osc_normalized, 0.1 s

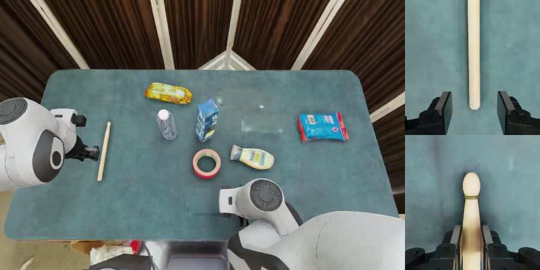R 287 -169 23, 0 1 -100, 100 2 0, 15. L 402 352 124, 0 0 -100, 6 -100 0, 38. Camera 220 -35 847, 37 2 -93, 7 -100 1

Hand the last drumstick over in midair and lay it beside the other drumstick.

[-0.005, -0.001, 0.000, 0.000, 0.000, 0.000, 1.00, 0.000, 0.000, 0.000, 0.000, 0.000, 0.000, 0.10]
